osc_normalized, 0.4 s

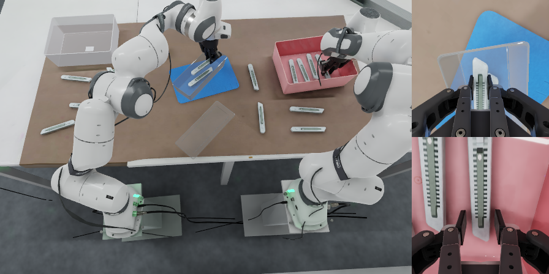R 551 -572 24, 0 1 -100, 18 -98 -1, 37. L 632 -11 51, -2 1 -100, -77 -64 1, 23. Camera -156 20 1026, 37 0 -93, -4 -100 -2

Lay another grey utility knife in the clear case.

[-0.001, 0.002, -0.004, 0.000, 0.000, 0.000, 0.15, 0.001, 0.000, -0.004, 0.000, 0.000, 0.000, 0.99]
